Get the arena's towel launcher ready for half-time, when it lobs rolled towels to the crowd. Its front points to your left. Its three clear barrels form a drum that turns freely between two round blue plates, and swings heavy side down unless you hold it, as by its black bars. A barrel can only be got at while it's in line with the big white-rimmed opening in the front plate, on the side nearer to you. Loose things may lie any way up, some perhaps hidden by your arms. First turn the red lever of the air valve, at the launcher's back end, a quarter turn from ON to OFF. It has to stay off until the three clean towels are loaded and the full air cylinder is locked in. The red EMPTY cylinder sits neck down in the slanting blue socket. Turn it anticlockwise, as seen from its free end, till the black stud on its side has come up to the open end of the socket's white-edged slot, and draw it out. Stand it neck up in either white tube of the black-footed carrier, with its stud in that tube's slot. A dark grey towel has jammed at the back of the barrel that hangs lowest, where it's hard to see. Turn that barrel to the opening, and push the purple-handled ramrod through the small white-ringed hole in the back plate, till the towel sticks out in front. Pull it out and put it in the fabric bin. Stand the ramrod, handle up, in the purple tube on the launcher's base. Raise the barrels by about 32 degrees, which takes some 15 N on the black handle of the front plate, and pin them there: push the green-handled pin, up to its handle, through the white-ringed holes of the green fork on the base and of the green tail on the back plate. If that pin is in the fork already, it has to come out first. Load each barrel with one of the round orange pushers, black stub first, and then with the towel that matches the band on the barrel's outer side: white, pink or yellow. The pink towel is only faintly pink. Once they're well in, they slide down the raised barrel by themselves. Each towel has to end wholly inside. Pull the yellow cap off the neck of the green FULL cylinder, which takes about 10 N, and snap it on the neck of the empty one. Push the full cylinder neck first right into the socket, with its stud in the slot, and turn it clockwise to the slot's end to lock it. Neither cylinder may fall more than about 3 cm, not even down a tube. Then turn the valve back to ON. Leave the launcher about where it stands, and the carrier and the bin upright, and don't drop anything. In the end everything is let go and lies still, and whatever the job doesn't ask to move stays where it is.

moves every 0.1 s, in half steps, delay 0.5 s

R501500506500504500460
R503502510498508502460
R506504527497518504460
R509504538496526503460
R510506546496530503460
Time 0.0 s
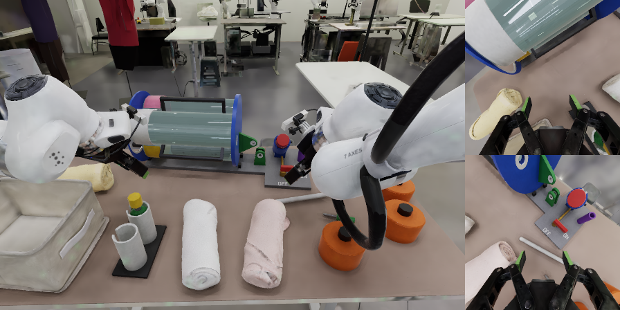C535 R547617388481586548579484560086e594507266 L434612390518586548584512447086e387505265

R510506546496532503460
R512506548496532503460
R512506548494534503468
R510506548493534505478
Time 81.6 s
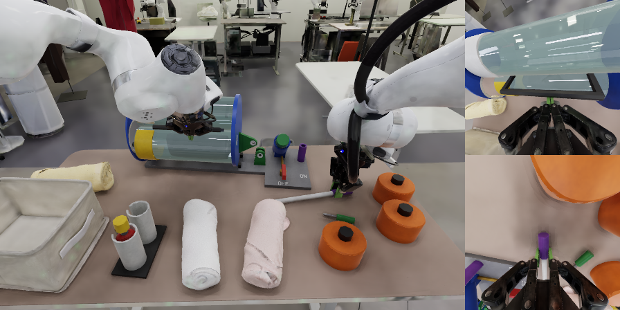C535 R581641392488599498515500401022e593512294 L471599417490580559599515497000e400510297

L503488508494502499500
L503490508494502501500
L505488511494500501500
L503492506
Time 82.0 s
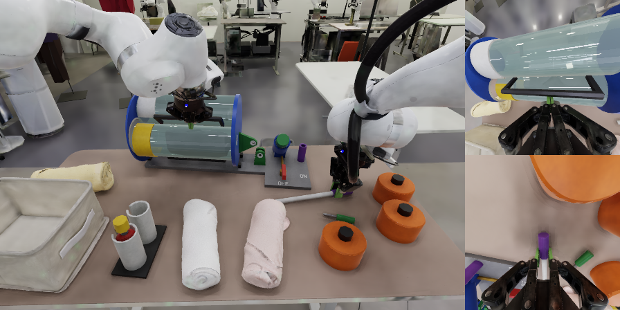C535 R581641392488599498515500401022e593511294 L471593421489586550599516495000e400512301

L503494504496500499500
L503492506494502499500
L503490510494502501500
L503492508
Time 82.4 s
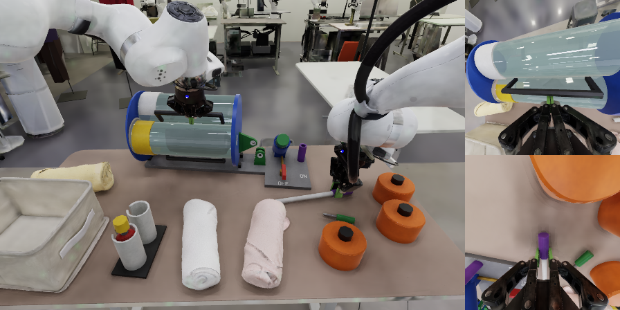C535 R581641392488599498515500401022e593511294 L472590423489588547599516494000e400513305

L503494504498500500500
L502496502
L500496502
hold
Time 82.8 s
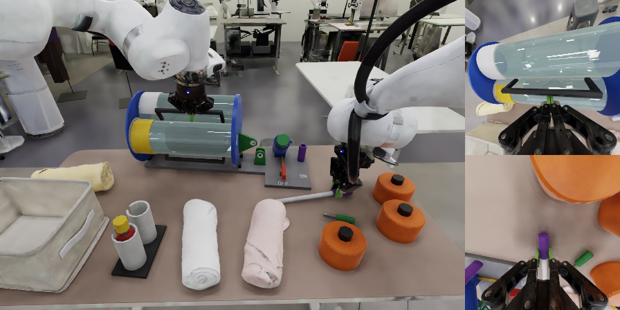C535 R581641392488599498515500401022e593511294 L472589425488589544599516494000e400515307

hold
hold
R500494502
R500486500
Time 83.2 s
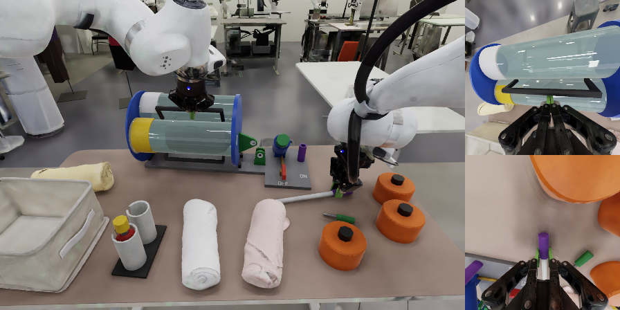C535 R581641392488599498515500401022e593511294 L472588426488589543599516494000e401516309

R500462500
R500444500
R500424502
R502418502
R499424508508502501490
R496434514516506500490
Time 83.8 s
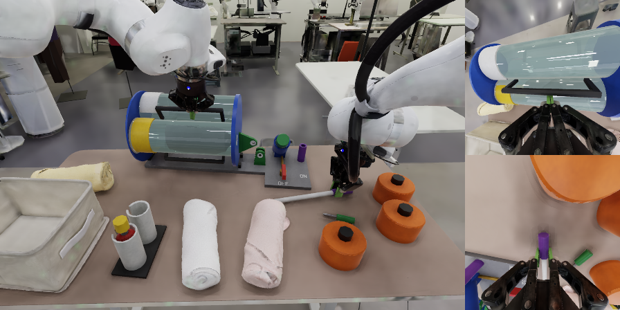C535 R581639392488599498515500401022e593511292 L472588425488590543599516494000e400516309

R491458521524508501490
R486472526530510502490
R486480530534512503490
R484480528534512501490
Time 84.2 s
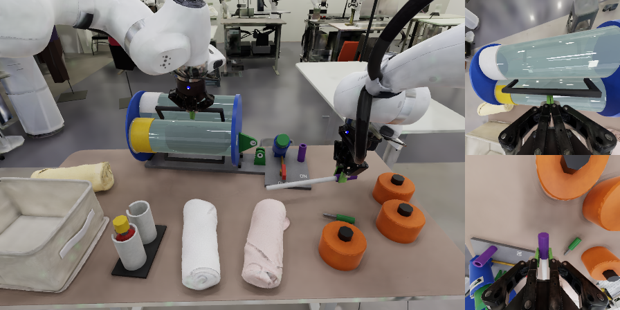C535 R581623393488599499514501401022e594509284 L472588425488590543599516494000e400516309

R484476528532512500490
R486478528532510500490
R490478531534510501490
R488478531534512501490
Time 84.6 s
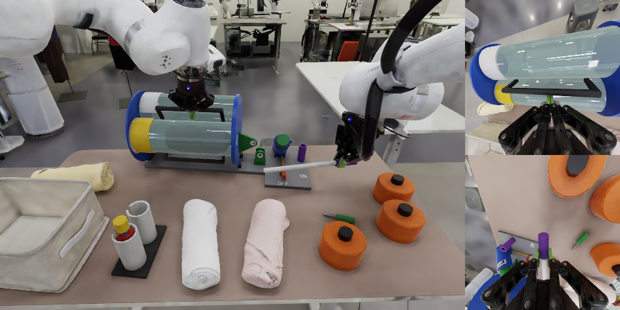C535 R579614398488598519508520402022e594507276 L472588425488590543599516494000e400516309

R488478529534512501490
R488476529534512501490
R484486528528510502490
R476496527524508501490
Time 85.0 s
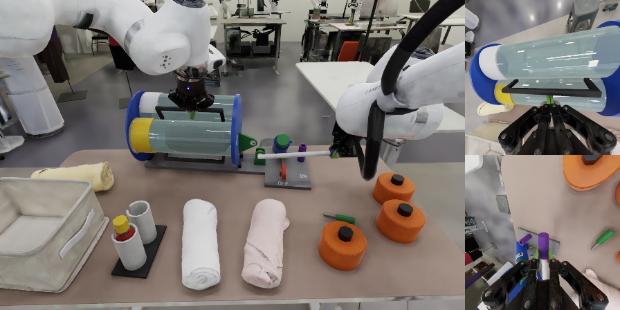C535 R576609404490590543500543410022e593507270 L472588425488590543599516494000e400515309

R485498518514504502490
R487504508506502501490
R483506506
R479506509502502500490
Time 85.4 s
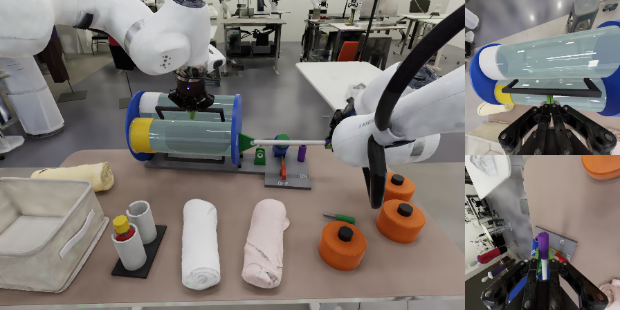C535 R574605410494577564493564423022e591507270 L472588425488590543599516494000e400515309

R487504510
R489504509
R491500505
R491502505
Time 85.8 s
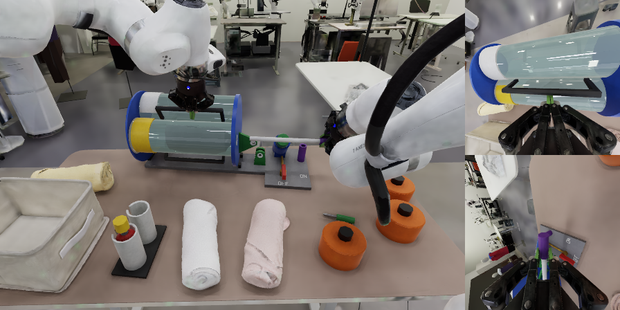C535 R570606412495571570491569429022e586508273 L472588425488590543599516494000e400515309

R489504507
R489504507
R493498505
R497496504
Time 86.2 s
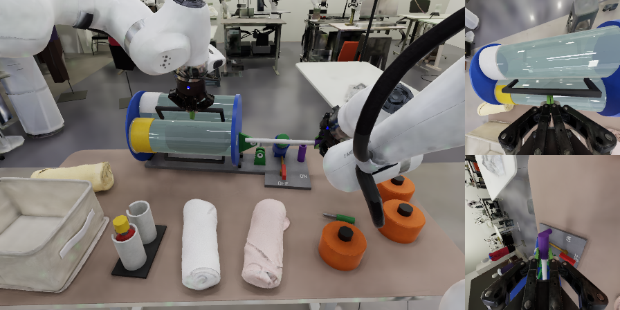C535 R567607413496571570490570429022e582508275 L472588425488590543599516494000e400515309

R497496504
R497496504
R499496504
R499494504
